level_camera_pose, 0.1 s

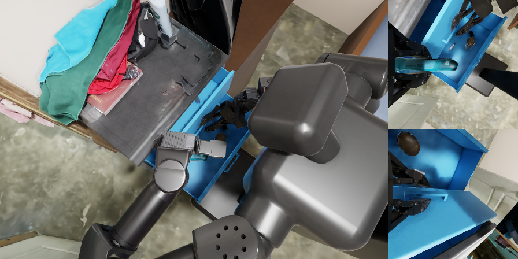R 46 976 286, -75 59 -31, -65 -57 49, 29. L -36 813 125, 0 100 0, -10 0 -99, 33. Camera 835, 0 96 27, 100 0 0
R512744321425559469435443549029 L491703281500600500490500401033

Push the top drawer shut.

R508743324425559470435442550030 L491703281500600500490500401000
